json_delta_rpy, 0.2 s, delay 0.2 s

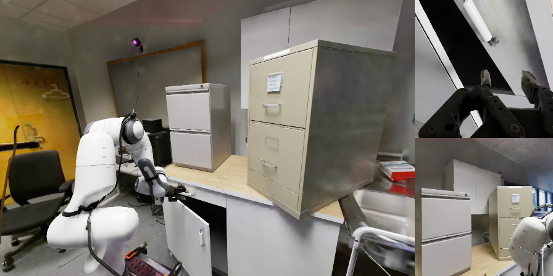R 581 143 -58, 78 -29 -55, 37 -49 79, 45. Camera -168 -551 588, 81 54 -24, 54 -84 -5

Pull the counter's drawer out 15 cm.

{"arm": {"position": {"x": 1.9, "y": 11.0, "z": 0.1}, "rotation": {"roll": -2.6, "pitch": 0.5, "yaw": 4.1}}}
